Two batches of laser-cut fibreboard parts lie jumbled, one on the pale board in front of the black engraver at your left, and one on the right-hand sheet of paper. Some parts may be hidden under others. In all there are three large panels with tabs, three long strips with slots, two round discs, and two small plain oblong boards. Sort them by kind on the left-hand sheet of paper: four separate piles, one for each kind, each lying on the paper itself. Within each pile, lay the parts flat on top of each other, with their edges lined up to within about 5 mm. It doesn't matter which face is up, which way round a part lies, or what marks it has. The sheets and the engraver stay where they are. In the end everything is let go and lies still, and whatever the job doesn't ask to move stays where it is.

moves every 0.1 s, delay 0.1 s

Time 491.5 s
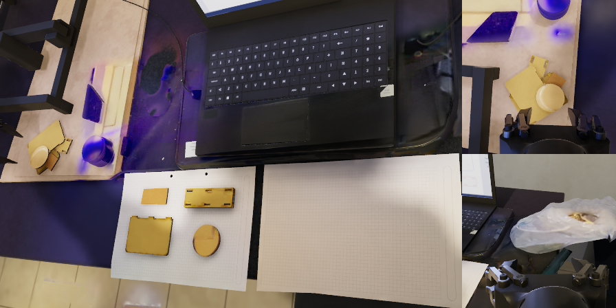C556 R538637279493559581599498510090e527570130 L275660334501600499494499400062e321534277

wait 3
L503511499498502503500
L507520499496503506500
L511525499495504508500
L508525499495505508500
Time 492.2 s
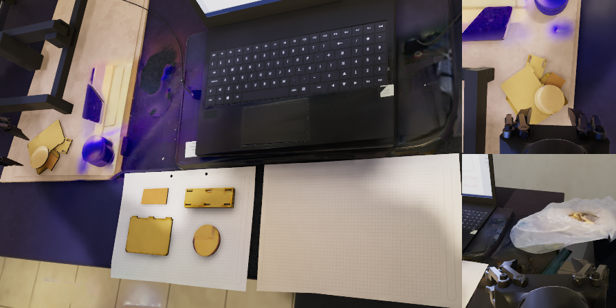C556 R538637279493559581599498510090e527570130 L276665334494600497492496400062e323535279

L505519497497503504500
L502513498
L499506499
L500503500
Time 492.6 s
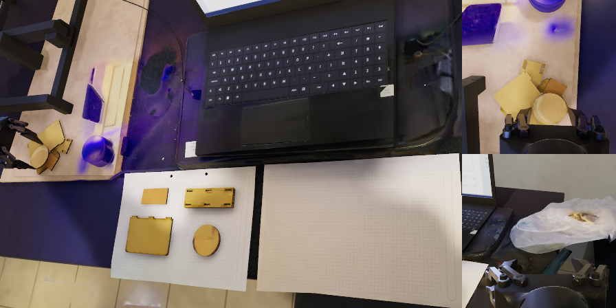C556 R538637279493559581599498510090e527570130 L277672333489599493489492401062e326538284

L500501501500500500484
L501501501500500500484
L501500501500500500488
L501500501500500500491
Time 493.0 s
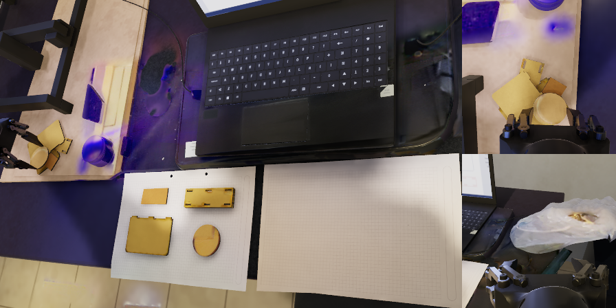C556 R538637279493559581599498510090e527570130 L277672333489599493489492401056e326538284

L501500501500500500491
L501500501500500500491
L501496501
L500492501
L506475490501493500490
L511461479501486500490
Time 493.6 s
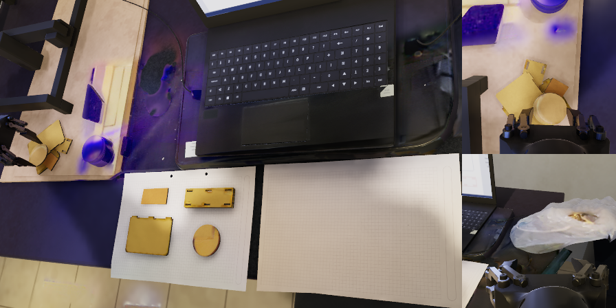C556 R538637279493559581599498510090e527570130 L278667333488599494493493401056e325533280

L519459470502483498490
L524463467502483497490
L526467462502484497490
L526467463502484498490
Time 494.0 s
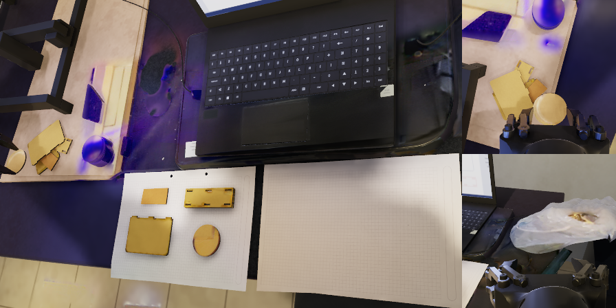C556 R538637279493559581599498510090e527570130 L283653323490599494515496401056e320519268

L527468461502483498490
L526467462502484498490
L516481476501491499490
L506495490
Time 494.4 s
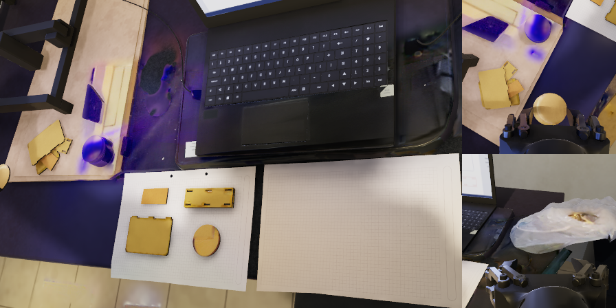C556 R538637279493559581599498510090e527570130 L292640309493600496536499407056e320505254

L502502497
hold
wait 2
L504501502501501500490e501499501
L514502510502502500490e506495507
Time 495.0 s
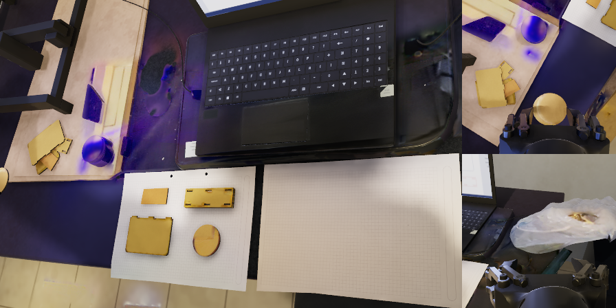C556 R538637279493559581599498510090e527570130 L293639308493600496537499407056e321503253

L529503518504504501490e514490516
L545506526505507502490e521486526
L562512524505510501490e528486534
L577520519504511501490e534489541
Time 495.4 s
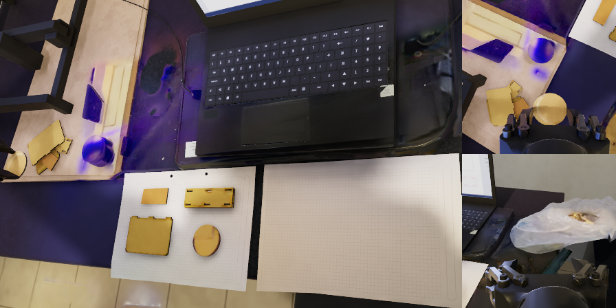C556 R538637279493559581599498510090e527570130 L306641317491600504532506405056e327499260

L588527506502512501490e540494547
L597534490500514500490e544500550
L598539472498514499490e547507551
L595541453496514499490e549515550
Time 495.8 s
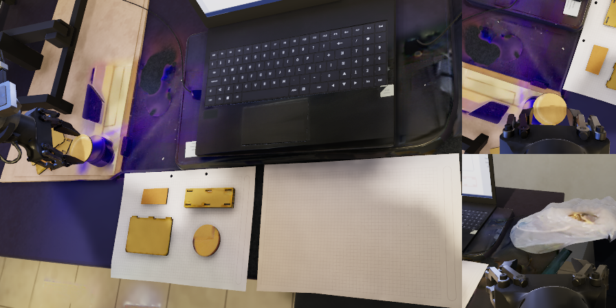C556 R538637279493559581599498510090e527570130 L345653319491599511514512402056e346498280

L587538438494514499490e549521547
L577532428492514499490e546525541
L562524427492512499490e541526534
L549517433493510499490e535525527
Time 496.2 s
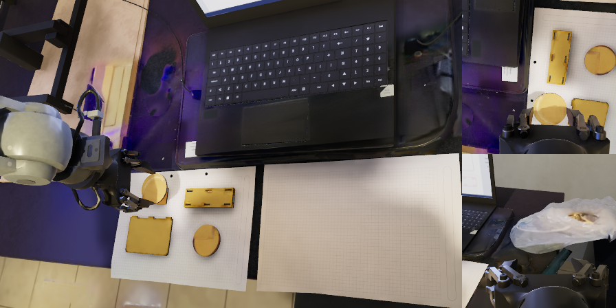C556 R538637279493559581599498510090e527570130 L372665298493600506499506400056e361505295

L533510446494508499490e526520519
L520505466496506499490e516513511
L508502485498503500490e506506504
L503500496
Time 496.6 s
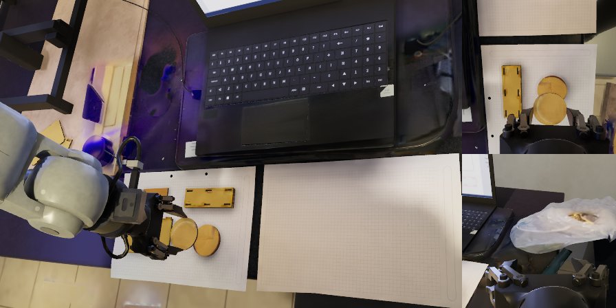C556 R538637279493559581599498510090e527570130 L383669280494600500489500401056e371512302

hold
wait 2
L508506499
L515513498
L515516499
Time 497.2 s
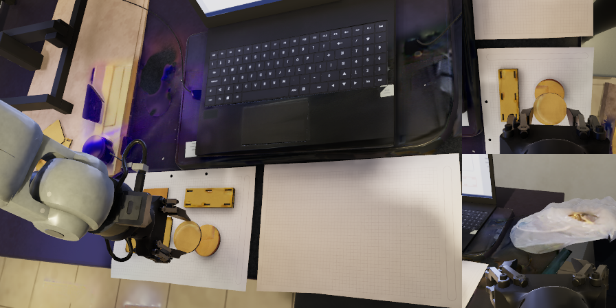C556 R538637279493559581599498510090e527570130 L386671279494600500489499401056e372515304

L511516500
L505513501
L502511501
L500507501
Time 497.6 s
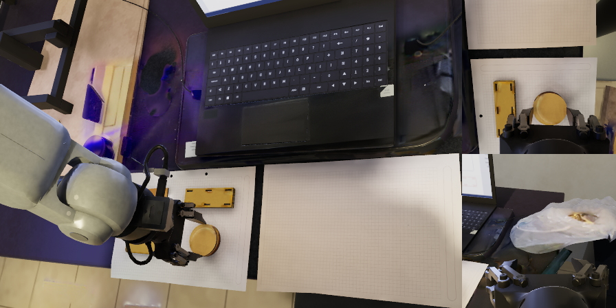C556 R538637279493559581599498510090e527570130 L389676279494600500489499401056e374521307

L500504501
L500502502500500500514
L501501502500500500511
L501501501500500500508
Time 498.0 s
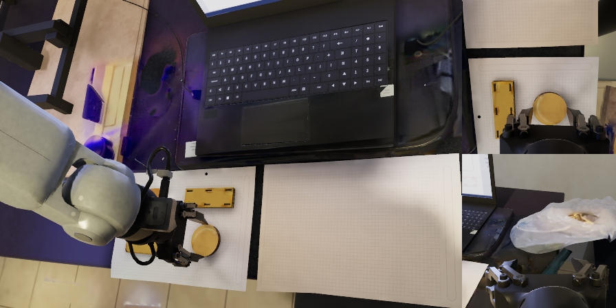C556 R538637279493559581599498510090e527570130 L389677279494600500489499401061e374522307

hold
hold
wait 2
L500495501
L501490500
